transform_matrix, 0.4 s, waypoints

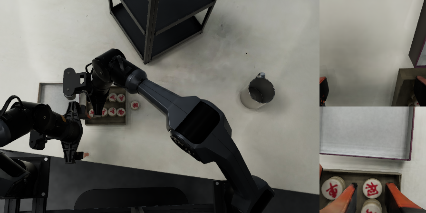R 248 153 34, -7 29 -96, 99 17 -2, 35. L 127 156 30, 6 -31 -95, 99 13 2, 100. Camera -2 0 858, 28 -6 -96, 11 -99 9
right matrix: -0.152 0.986 -0.072 0.248 0.943 0.166 0.288 0.153 0.296 -0.024 -0.955 0.034; gripper: 0.035
left matrix: -0.112 0.992 0.064 0.127 0.941 0.126 -0.313 0.156 -0.319 0.025 -0.947 0.030; gripper: 0.100

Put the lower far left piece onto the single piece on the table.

right matrix: -0.156 0.986 -0.064 0.250 0.943 0.168 0.287 0.152 0.293 -0.016 -0.956 0.022
left matrix: -0.116 0.993 0.036 0.122 0.946 0.122 -0.299 0.158 -0.302 0.000 -0.953 0.028
